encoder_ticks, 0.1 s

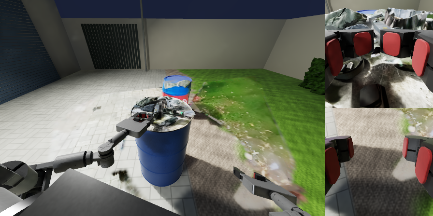R joints 103 -90 72 82 -14 -50 -156, 705 -417 657, 74 -2 -67, -1 -100 2, 106. L joints -95 -57 141 -107 56 48 -88, 808 365 919, 98 -7 -20, -8 -100 -5, 2. Torso joints 518. Base. Head 18 33. Camera 127 16 1470, 80 26 -54, 31 -95 0
3221,1029,2864,2984,1886,1484,270,106,968,1404,3653,832,2683,2592,1041,2,518,0,0,2048,2253,2423

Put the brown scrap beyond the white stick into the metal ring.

3221,1029,2864,2984,1886,1484,270,106,968,1453,3619,833,2657,2550,1018,0,518,0,0,2048,2252,2422
